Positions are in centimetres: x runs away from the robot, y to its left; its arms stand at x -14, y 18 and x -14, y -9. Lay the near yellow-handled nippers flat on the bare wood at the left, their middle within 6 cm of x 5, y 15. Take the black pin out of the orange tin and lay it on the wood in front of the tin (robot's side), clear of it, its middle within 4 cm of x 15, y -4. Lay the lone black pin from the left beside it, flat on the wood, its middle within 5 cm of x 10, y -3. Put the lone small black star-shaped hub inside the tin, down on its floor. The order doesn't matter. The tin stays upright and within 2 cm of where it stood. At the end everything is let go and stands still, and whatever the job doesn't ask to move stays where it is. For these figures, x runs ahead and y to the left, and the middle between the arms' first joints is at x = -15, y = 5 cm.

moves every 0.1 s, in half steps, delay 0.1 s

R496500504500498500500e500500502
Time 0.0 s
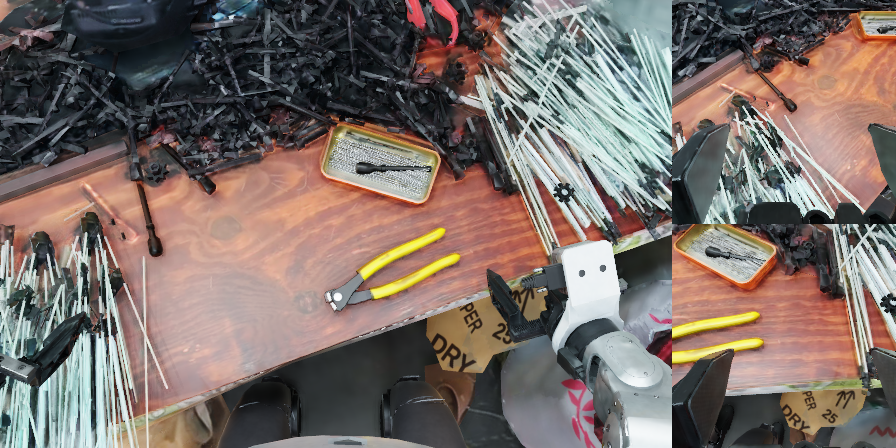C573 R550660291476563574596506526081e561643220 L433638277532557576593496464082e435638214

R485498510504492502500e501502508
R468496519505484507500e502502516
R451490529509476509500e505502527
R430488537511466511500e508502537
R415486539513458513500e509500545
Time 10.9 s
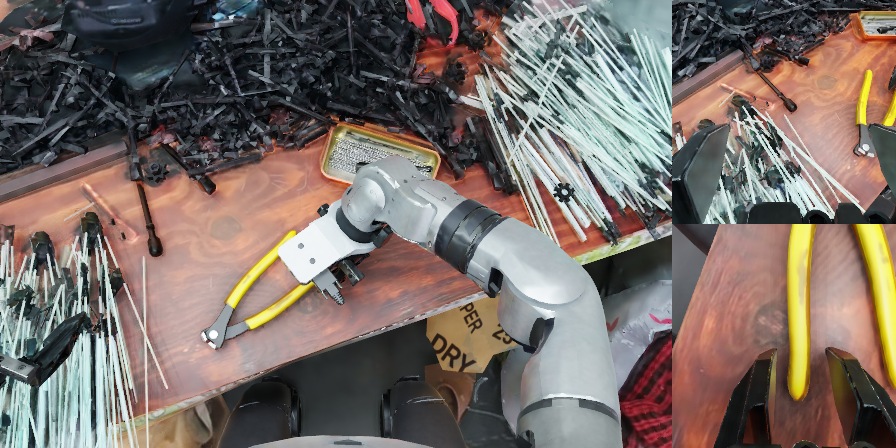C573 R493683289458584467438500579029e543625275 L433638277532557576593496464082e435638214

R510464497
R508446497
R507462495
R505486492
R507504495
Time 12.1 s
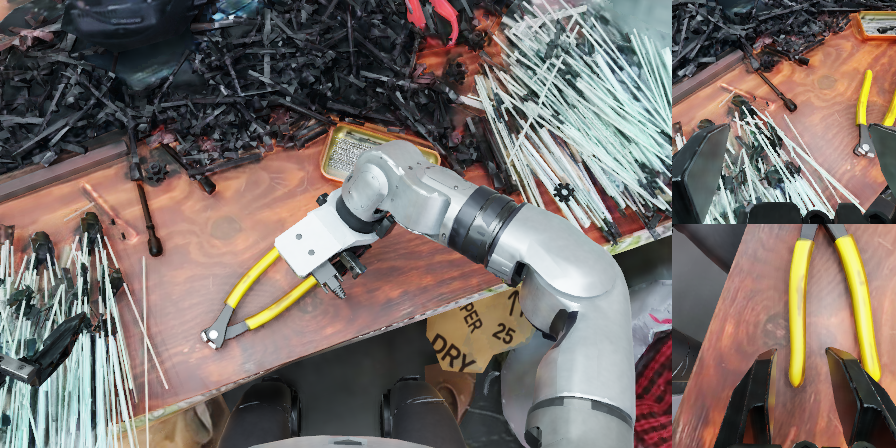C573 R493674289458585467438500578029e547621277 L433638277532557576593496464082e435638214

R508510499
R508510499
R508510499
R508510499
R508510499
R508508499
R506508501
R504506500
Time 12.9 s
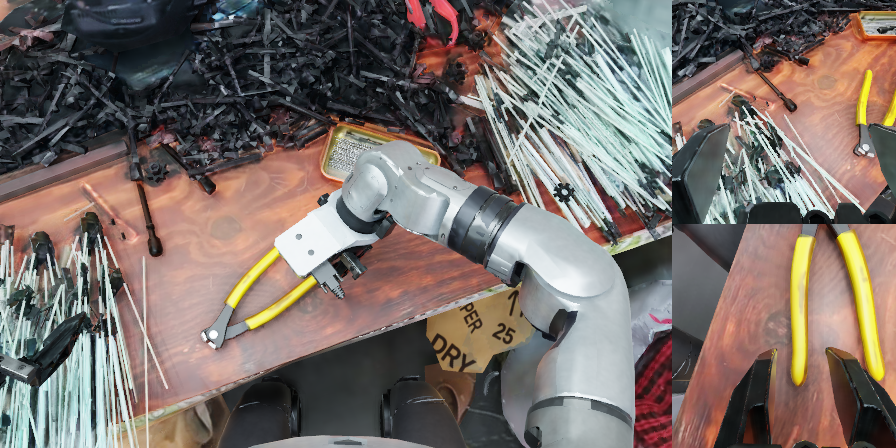C573 R494674289459585467438501579029e546621277 L433638277532557576593496464082e435638214

R504504500
R504504498
R504504498
R504502498
R504502498
R504504498
R504504500
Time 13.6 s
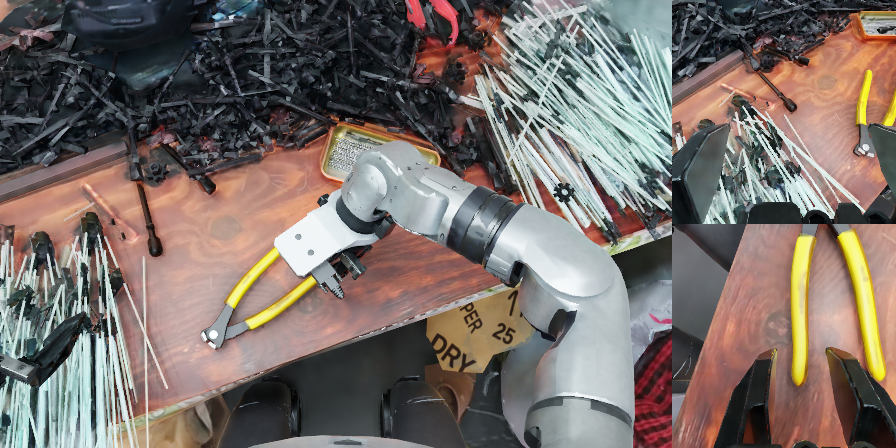C573 R494674289459585466438502579029e546621277 L433638277532557576593496464082e435638214

R504504500
R510506517504510496500e504500498
R527510565515534490500e508498499
R555512624530564483500e514494499
R591506668543586474500e516490498
R622498678547594471500e518488498
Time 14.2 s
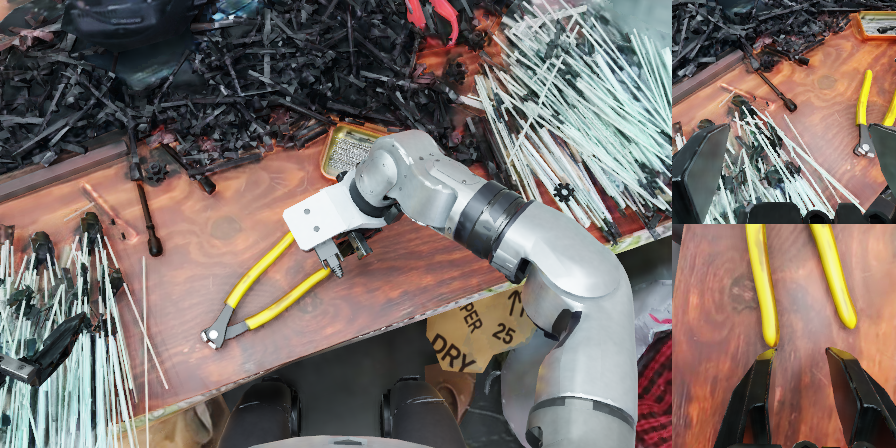C573 R499676301459590485457496590029e547620277 L433638277532557576593496464082e435638214

R631486654543586470500e516490500
R607484608533564477500e512492499
R562486559519534488500e508494499
R530492525509514495500
R513496511504504496500
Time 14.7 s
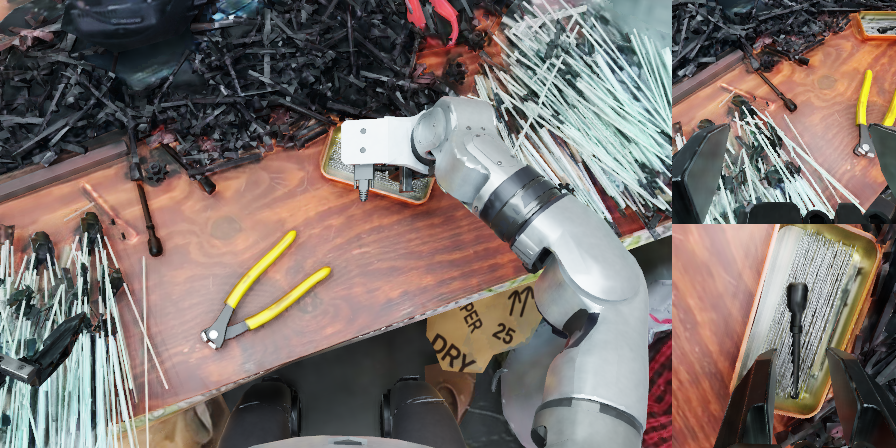C573 R517674325475594522500478597029e550619277 L433638277532557576593496464082e435638214

R511496509
R509496507
R507496507
R507496507
R507496507
R507496507
R507496507
R507496507
R507496507
R506498505
R506500503
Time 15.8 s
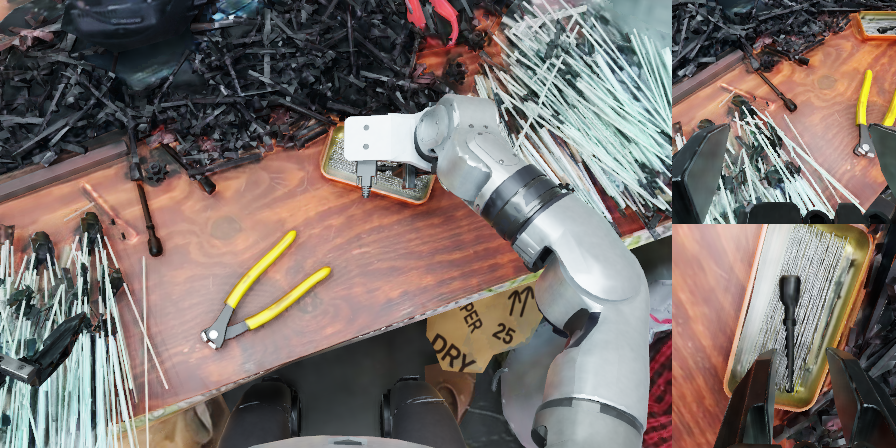C573 R518674326476594523502477597029e550619277 L433638277532557576593496464082e435638214

hold
hold
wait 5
R498510500500500500496
R498522500
R500530500
